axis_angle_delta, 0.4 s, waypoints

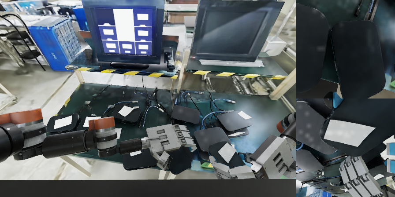R 299 -337 133, 64 34 -69, 28 -94 -20, 95, tips -100 -44 147, -140 -169 142, -102 -172 142, -75 -190 139. L 332 -99 70, 0 0 -100, 71 -70 0, 120, tips -103 42 146, -144 185 138, -113 199 137, -82 213 136. Base. Head 0 47. Camera 129 -1 679, 68 1 -73, 0 -100 -1

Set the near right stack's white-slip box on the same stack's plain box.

right position: 2.0 5.6 -0.1; rotation: -0.27 0.29 0.92 1.0; gripper: 9.4; thumb: 0.0 0.0 0.0; index: 0.0 0.0 0.0; middle: 0.0 -0.1 0.0
left position: 2.3 5.2 5.3; rotation: -0.03 -0.06 1.00 3.2; gripper: 12.4; thumb: 0.1 0.0 0.0; middle: 0.0 0.0 0.0; ring: 0.0 0.1 0.0
base: 0.0 0.0 -0.1
